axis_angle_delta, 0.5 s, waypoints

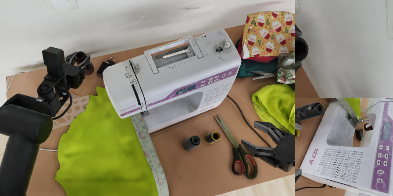R 277 -266 176, 54 68 -50, 79 -62 0, 60. L 520 268 126, 87 -21 -45, -23 -97 0, 38. Camera 164 25 808, 31 2 -95, 5 -100 0

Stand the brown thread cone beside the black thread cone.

right position: 0.0 0.0 0.0; gripper: 6.0
left position: -12.2 0.8 5.4; rotation: 0.01 -0.03 -1.00 8.2; gripper: 0.0
